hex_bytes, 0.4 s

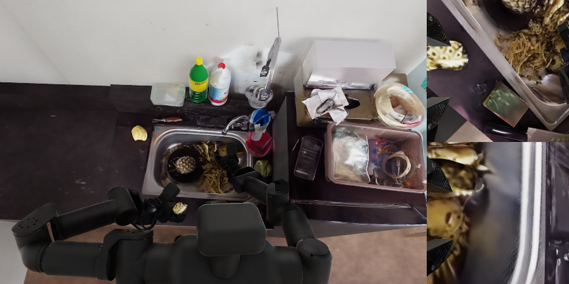R 73 1428 507, -16 72 68, 99 10 12, 64. L -136 1232 165, 39 91 14, 67 -18 -72, 69. Camera 1329, 1 93 37, 100 -1 0

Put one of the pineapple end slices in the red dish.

7F68138007F67F87FC6E0800800800800800800520
